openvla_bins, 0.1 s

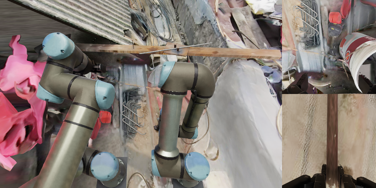R 162 283 1174, 2 56 83, -98 18 -11, 22. L -236 -104 726, -1 10 100, -100 0 -1, 88. Camera 1050, -1 -57 -82

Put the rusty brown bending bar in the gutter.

128 128 128 128 128 128 0 128 128 128 128 128 128 255
